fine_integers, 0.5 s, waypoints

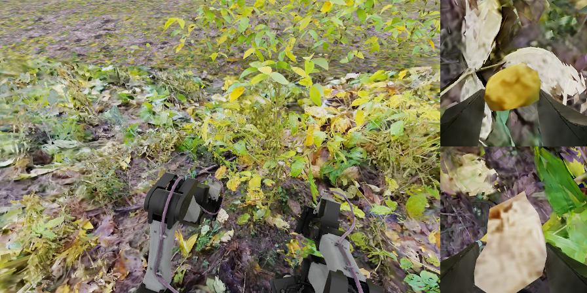R 189 -297 137, 63 -19 -76, -48 -86 -18, 58. L 374 33 54, 61 -45 -66, -58 -81 1, 46. Camera -197 80 987, 71 -10 -69, -14 -99 0
18869,-29734,13748,28211,-8358,10962,5808,37406,3268,5375,25165,-8035,11365,4579

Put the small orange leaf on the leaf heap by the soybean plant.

19174,-20661,14416,27293,-10457,11722,5132,45002,-2083,3957,23940,-9643,11310,3957
